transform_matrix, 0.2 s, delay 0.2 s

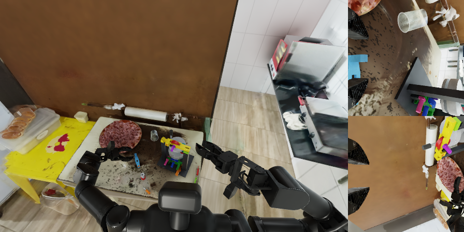R 280 -88 594, 71 65 -28, -55 76 34, 36. L 523 359 71, 35 -79 -50, -92 -39 -2, 63. Camera -121 26 1207, 68 1 -73, 4 -100 2
right matrix: -0.434 -0.554 0.711 0.280 0.090 0.758 0.646 -0.088 -0.897 0.344 -0.279 0.594; gripper: 0.036
left matrix: 0.183 -0.919 0.349 0.523 -0.461 -0.394 -0.795 0.359 0.868 -0.016 -0.496 0.071; gripper: 0.063

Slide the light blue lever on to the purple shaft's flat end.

right matrix: -0.432 -0.555 0.711 0.280 0.090 0.758 0.646 -0.088 -0.897 0.343 -0.278 0.594
left matrix: 0.202 -0.916 0.348 0.523 -0.455 -0.402 -0.794 0.362 0.867 0.002 -0.498 0.068; gripper: 0.064
